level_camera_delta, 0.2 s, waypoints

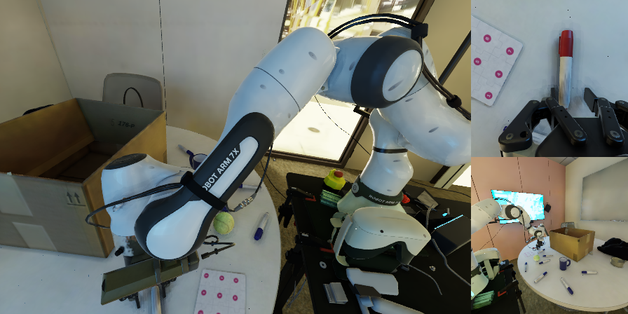R -126 537 202, 11 97 -23, -91 0 -42, 52. Camera 553, 7 53 85, 99 -14 0

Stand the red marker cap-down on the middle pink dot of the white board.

R500500500500500500449
